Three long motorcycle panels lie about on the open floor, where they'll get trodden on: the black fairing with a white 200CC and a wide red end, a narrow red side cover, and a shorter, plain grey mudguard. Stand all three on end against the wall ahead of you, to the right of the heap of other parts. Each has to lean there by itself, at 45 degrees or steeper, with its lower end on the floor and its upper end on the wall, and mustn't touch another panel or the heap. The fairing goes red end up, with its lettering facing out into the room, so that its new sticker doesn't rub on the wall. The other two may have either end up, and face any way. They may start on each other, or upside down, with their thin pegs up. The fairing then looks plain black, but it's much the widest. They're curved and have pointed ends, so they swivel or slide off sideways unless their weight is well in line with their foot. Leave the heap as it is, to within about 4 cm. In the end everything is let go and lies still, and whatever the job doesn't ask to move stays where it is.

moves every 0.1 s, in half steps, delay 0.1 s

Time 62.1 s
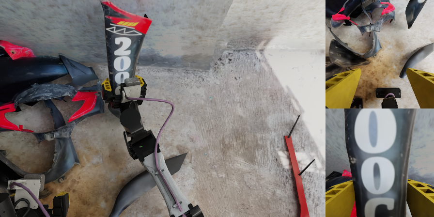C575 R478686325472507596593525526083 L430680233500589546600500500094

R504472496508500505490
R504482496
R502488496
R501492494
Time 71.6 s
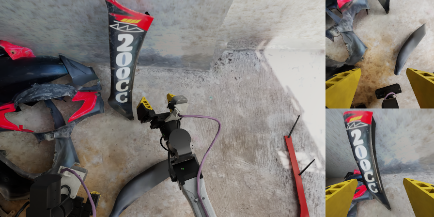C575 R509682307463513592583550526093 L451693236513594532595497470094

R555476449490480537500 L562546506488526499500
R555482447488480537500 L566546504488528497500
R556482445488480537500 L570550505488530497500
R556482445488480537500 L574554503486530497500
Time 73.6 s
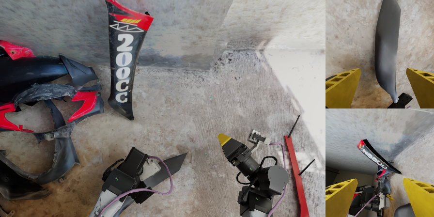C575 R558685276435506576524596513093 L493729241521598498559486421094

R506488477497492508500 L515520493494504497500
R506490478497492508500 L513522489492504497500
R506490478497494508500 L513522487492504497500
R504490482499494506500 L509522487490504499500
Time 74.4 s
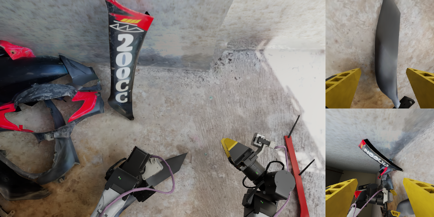C575 R561685273433505574520597512093 L495731242522598498558486420094

R497490494 L504514484490504499500
R496492496 L504512484492502499500
R498494496 L501508488494502499500
L501504492
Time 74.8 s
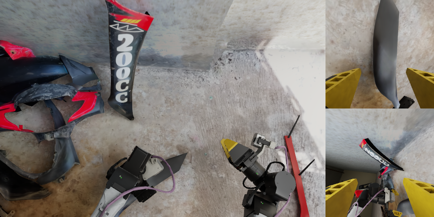C575 R560683273432504573519597512093 L496732241522597496557483420094

hold
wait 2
L506508501502500500500
L512514501506498499500
L516526502506498499500
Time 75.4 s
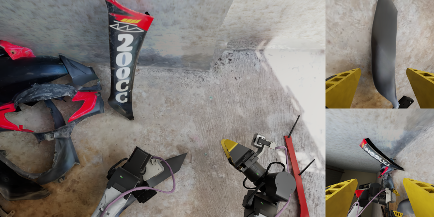C575 R560683272432504573519597512093 L496733240523597494556482419094

L516532506506498499500
L515530512506496499500
L513534513506496499500
L513538511506496499500
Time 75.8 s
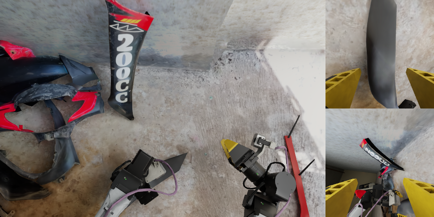C575 R560683272432504573519597512093 L498738238523597494555482418094

L511538509506496499500
L511524511506494499500
L509520513504494500500
L509518511504494500500
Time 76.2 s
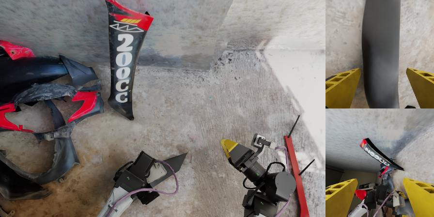C575 R560683272432504573519597512093 L499744238523597494555482418094

L505520509504496500500
L503514506
L503512506
L503514506502496502500
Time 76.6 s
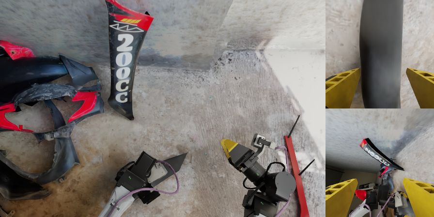C575 R560683272432504573519597512093 L500746238523597494555482418094

L504518504
L502516502
L500512502
L500506504
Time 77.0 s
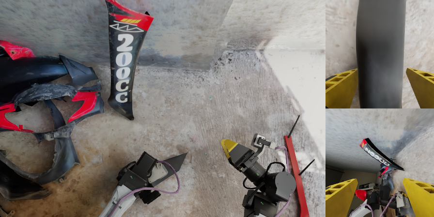C575 R560683272432504573519597512093 L500749237522597493555482418094

L499504506
L501500508504496500460
L499500508504496502460
L499500506502496502460
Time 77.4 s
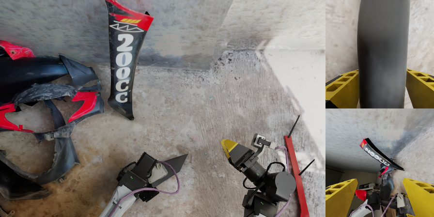C575 R560683272432504573519597512093 L500749237522597493555482418074

L499500508502496502460
L499498508502496502460
L499498506502496502460
L499498506
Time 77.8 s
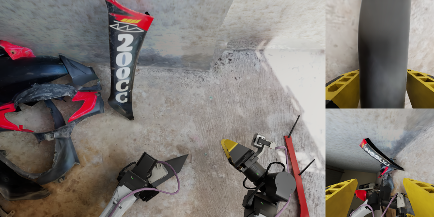C575 R560683272432504573519597512093 L500749237522597493555482418073

L499498506
L499498506
L499498506
L499498506
L500498504
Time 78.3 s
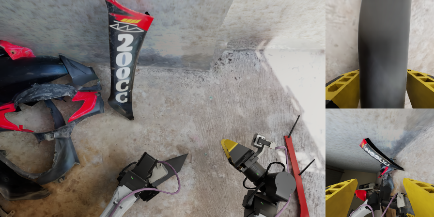C575 R560683272432504573519597512093 L500749237522597494556482419073

hold
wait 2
L500474500
L500450496
R496500498500498500500 L507422495501500494490
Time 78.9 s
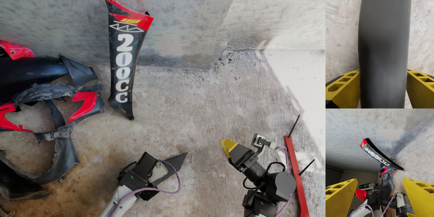C575 R560683272432504573519597512093 L500748238520598495557484420073

R491498493500494502500 L511402489499498490490
R487498489500492502500 L514386485499496486490
R487498489500494502500 L512402483499498486490
R482494482500490504500 L531410495499494472490
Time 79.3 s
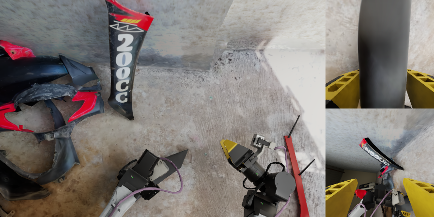C575 R560684272432504573518598512093 L501739240521598496560484421073

R474490477500488504500 L546424504494488461490
R472488473500486504500 L562428520493482451490
R472488473500486504500 L571426531494480443490
R472490475497484506500 L574428543494480439490
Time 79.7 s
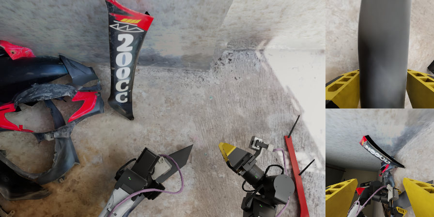C575 R558683269429503570517598512093 L507731242536593496563473428073

R472494477497484506500 L576432550492480437490
R470494477497484506500 L575434554492482435490
R470494475497486506500 L575434554490484435490
R468490473498484504500 L569428555490486435490
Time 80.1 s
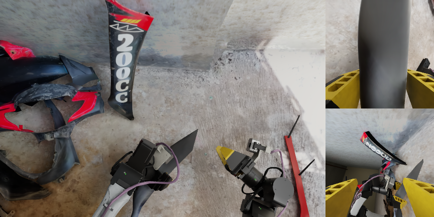C575 R556683266426503568514598512093 L514726249554584499565457437073

R467490473498484504500 L569416559491488433490
R465492472495482506500 L562404562493490431490
R463498470493482507500 L556396562493490431490
R463498470493482507500 L550388559491492431490
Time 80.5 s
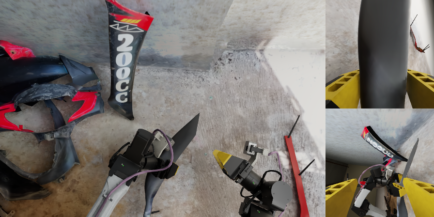C575 R553682263423502564513598513093 L521721258572569502560438449073

R463496470493482505500 L546380559491494431490
R470492479498484504500 L538396540497500443490
R470494481496484504500 L533390537497504445490
R468500481493482505500 L531384535497504445490
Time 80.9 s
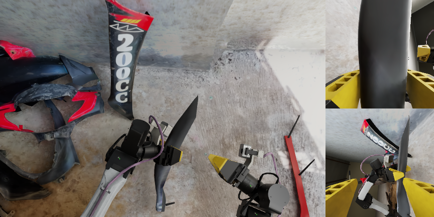C575 R549681259419501559510599512093 L526711267587549505547421461073

R470502481493484505500 L525392533501506450490
R468500483493482505500 L521384532501508450490
R465498487496482504500 L521376530499510448490
R467496489498482504500 L520380524503512452490
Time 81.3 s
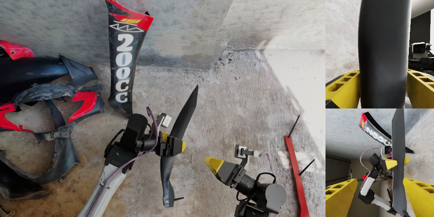C575 R546682258416501554508599510093 L530702274594533507533411470073

R462498494498484502500 L516382518504516456490
R464500498498484502500 L513388511506518460490
R464502502496486504500 L509394509508518463490
R469504505496488504500 L506406503507518467490
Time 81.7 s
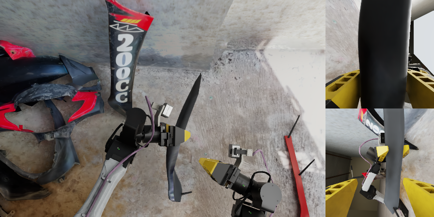C575 R541681257413500549507599511093 L533693279598520505520405475073

R479504508496490502500 L502420496511516473490
R479506510496492502500 L500430496514514477490
R479504512496494502500 L499434494518514482490
R475502514496494502500 L496438496520512484490
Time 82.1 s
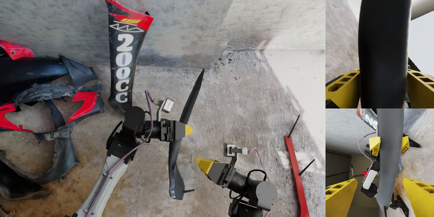C575 R538682257411500545506599511093 L534687281599510502510402480073

R476502516498494502500 L496442496520512484490
R478500518 L496446496519512486490
R480500520 L496448498519512486490
R484496519 L494452495519510488490
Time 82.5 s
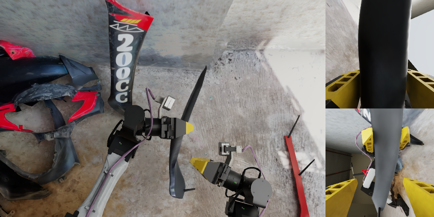C575 R535682257410500543505599511093 L535685282600507500507402481073

R490494517 L493456491519508488490
R494494516 L491458489521508490490
R496494516 L491460489521508490490
R496496516 L491464489521508492490
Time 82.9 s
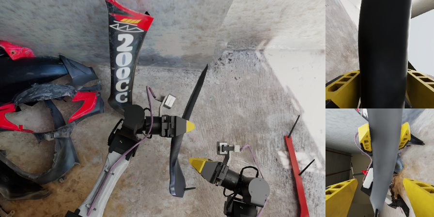C575 R534682257410500543505599511093 L535684282600505499505402481073

R497496514 L491464489521506492490
R497496512 L493468491519506492490
R497498506 L495472493517504494490
R498498502 L497478494513502495490
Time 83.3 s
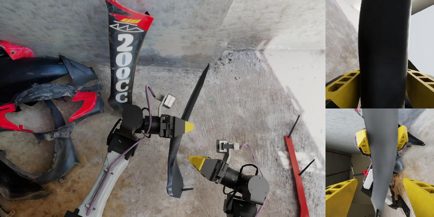C575 R534682259410500543505599511093 L534682282600503497502403477073

L498484496508500499490
L500488498
L500490498
L500490498
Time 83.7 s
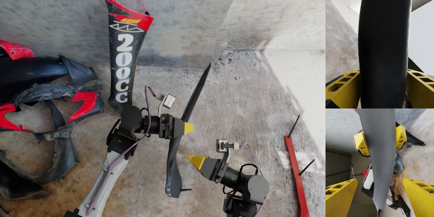C575 R533682259410500543505599510093 L534681281600502496500404473073

L500492498
L500492498
L500490498
L500490498
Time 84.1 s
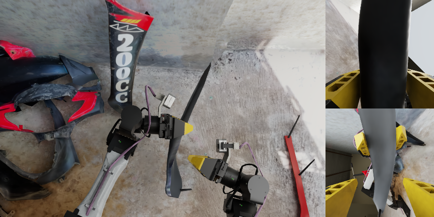C575 R533682259410500543505599510093 L534681281600502496501404473073

L500490498
L500490498
L500490498
L500490498
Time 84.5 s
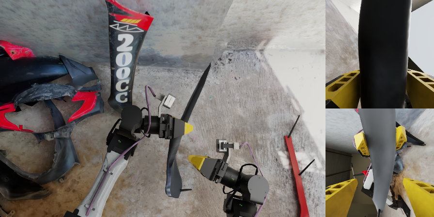C575 R533682259410500543505599510093 L534681281600502496501404473073

L500494498
hold
hold
hold
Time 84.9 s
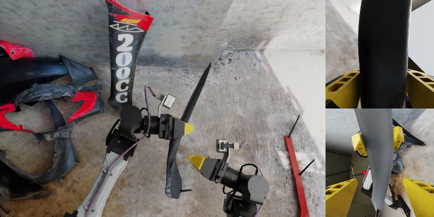C575 R533682259410500543505599510093 L534679281600502496501404472073

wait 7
R497504514496498504500
R495508530491496509500
R489508535491500509500
R485498533495504506500
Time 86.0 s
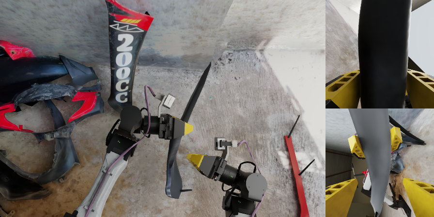C575 R533684261409499542503600507093 L534679281600502496501404472073

R471482525
R465478525504504500500
R474484522
R478492518500502500500
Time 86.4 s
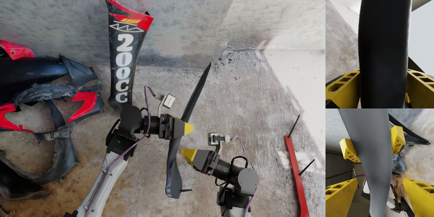C575 R526683264409498541501600508093 L534679281600502496501404472073

R482498516
R479500514498500500500
R481500512
R487498513500500500500
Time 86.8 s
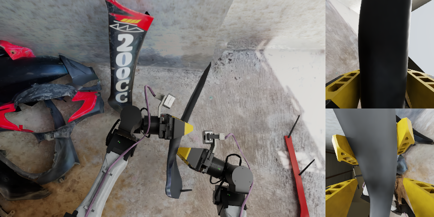C575 R523682265409498541501600507093 L534679281600502496501404472073

R489498513
R487498513500500500500
R489496511
R491496509500498500500
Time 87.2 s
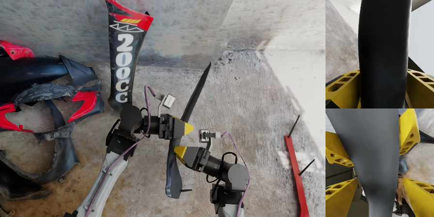C575 R521683266408498540501600507093 L534679281600502496501404472073

R493496507
R495498508
R497498506
R501498508500502500460
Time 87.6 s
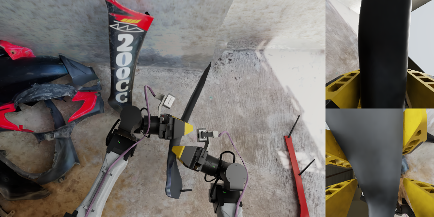C575 R519682266408498539501600507093 L534679281600502496501404472073

R501498508500502500460
R501498508500502500460
R501496506500502500460
R501496506500502500460
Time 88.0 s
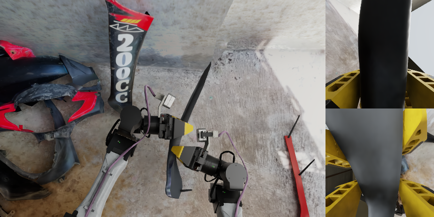C575 R519683266408498538501600507067 L534679281600502496501404472073

R501498506500502500460
R503498506
R504498504
R504498504
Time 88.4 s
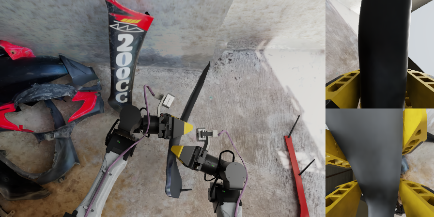C575 R519682266408498538501600507067 L534679282600502497501404472073

R504498504
R504498504
R504498504
R504498504
R504498502
R502498502
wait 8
L500502500500500500523
L500502500500500500523
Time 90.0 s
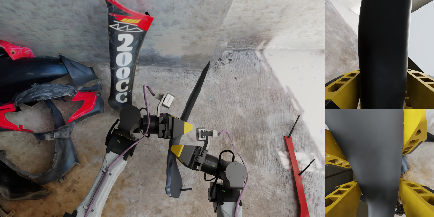C575 R519682267408498538501600506067 L534679282600502497501404472074

L500502500500502500520
R497496490504492498490
R494494483506488499490
R494494483506488499490
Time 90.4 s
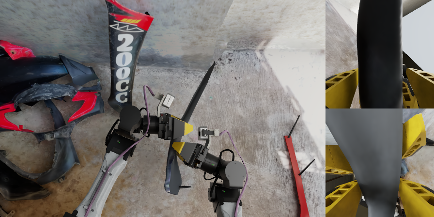C575 R520683269410499543501600504067 L534679282600502497501404471094

R493494485506490499490
R495494489506492499490
R497494494506494499490
R498494496506498499490
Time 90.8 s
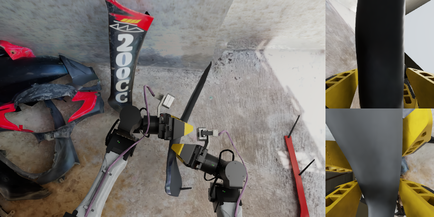C575 R519683267408499539501600505067 L534679281600502496501404471094

R500496498
L500504502
L500506502
L502506502
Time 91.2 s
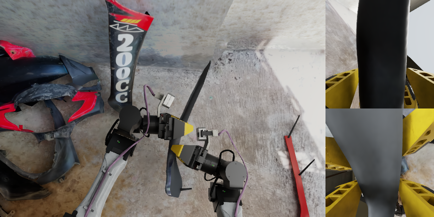C575 R519682267408498539501600507067 L534678281600501496500404471094

L502506502
L502506502
L500508502
L500508502
L500508502
L480508504
L457508504
L438508502
R500502500 L419504504
R502506504502502498490 L414486498
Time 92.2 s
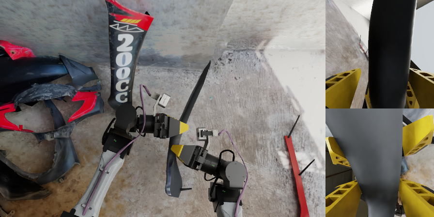C575 R519683267408499539501600507067 L529682282600502495501403474094

R503504510506504497490 L410478495506498499500
R504514522513510489490 L415476488508498499500
R507526535515514485490 L422470478510498499500
R509540551518520478490 L423468468514492503500
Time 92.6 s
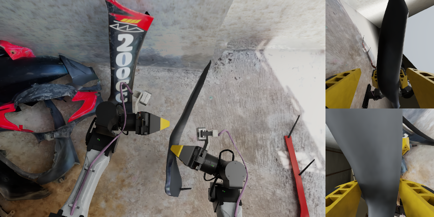C575 R519683267408499540504599512067 L515683284600503498502403477094

R514552566521522472490 L419468464515486508500
R517558572521522468490 L420476458515478515500
R515560570521520468490 L426486455514474523500
R518556562519518468490 L433504449511472531500
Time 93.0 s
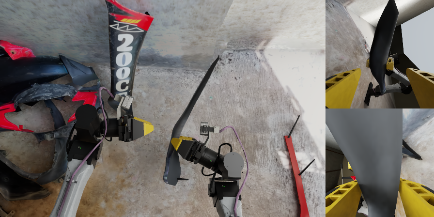C575 R521689275413505549518596523067 L503679280600506506508404473094

R518552558519516470490 L437522446508472539500
R523546556517514473490 L435538441504472545500
R529544557516514475490 L430544437503474551500
R534546560514516477490 L422544432503476553500
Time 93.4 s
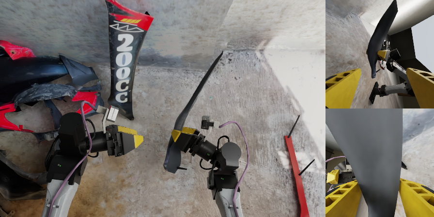C575 R524697284419512557535588531067 L493678272595524521530409471094

R540546560514516477490 L418540430503478555500
R532534547510512485490 L439534446500486542500
R533534549510514483490 L437532448498486542500
R535534554510514481490 L429530447498486544500
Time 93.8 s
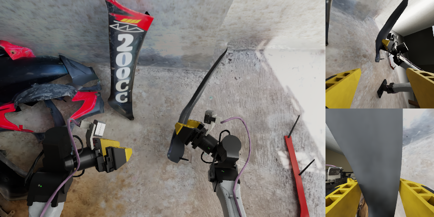C575 R529702290424515563545583534067 L484680265586541529549417472094

R528528547510512485490 L438520456500488536500
R533536551508516483490 L430506451504488539500
R533544555506518478490 L427500449506486541500
R525534551506514480490 L438500458505488535500
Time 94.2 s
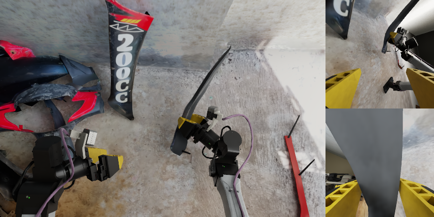C575 R533706297430518569554576535067 L475683259576556534564427477094

R523538556506516477490 L430498457504488539500
R516542560507516471490 L424498456504486543500
R513536552504514476490 L435500464503488534500
R499538554503514470490 L428500457502488538500
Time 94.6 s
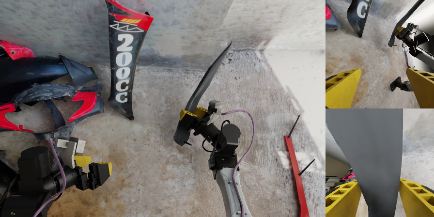C575 R537710305438522575566567535067 L465683255563567539577439481094

R480540556504512464490 L424498452504486543500
R475532546503508470490 L438498460502490536500
R463532547501506466490 L432496453502488538500
R461536550502506462490 L424496450502488542500
